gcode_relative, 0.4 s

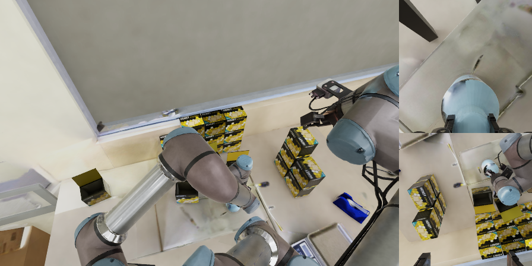R 372 -359 858, 48 -4 -88, 7 100 0, 87. L 467 -200 207, 0 -1 -100, 55 84 -1, 40. Camera -62 11 1339, 65 0 -76, -1 -100 -1

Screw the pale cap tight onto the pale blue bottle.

T2 G91 G1 X-0.6 Y0.2 Z2.0 A0.0 B0.0 C0.0 S0.1
